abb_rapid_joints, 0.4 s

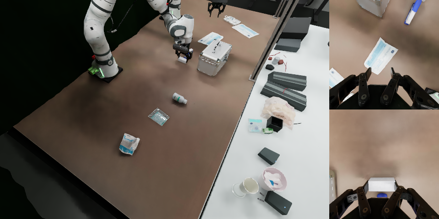R joints 46 35 -1 -113 -1 147 137, 421 -90 14, -1 -1 -100, -100 2 1, 75. L joints 2 0 -25 -129 1 130 45, 484 334 220, 0 0 -100, -93 -37 0, 62. Camera 860 -1137 868, -29 50 -81, 86 51 1
T_ROB_R: MoveAbsJ [46.5,35.5,-0.6,-112.7,-0.7,147.2,137.3], vmax, fine, tool0;
T_ROB_R: g_MoveTo 74.8;
T_ROB_L: MoveAbsJ [1.7,0.1,-25.1,-129.4,1.1,129.7,44.9], vmax, fine, tool0;
T_ROB_L: g_MoveTo 62.2;

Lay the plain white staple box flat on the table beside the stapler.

T_ROB_R: MoveAbsJ [46.2,35.2,0.0,-113.3,-1.1,148.7,135.7], vmax, fine, tool0;
T_ROB_R: g_MoveTo 34.6;
T_ROB_L: g_MoveTo 62.4;
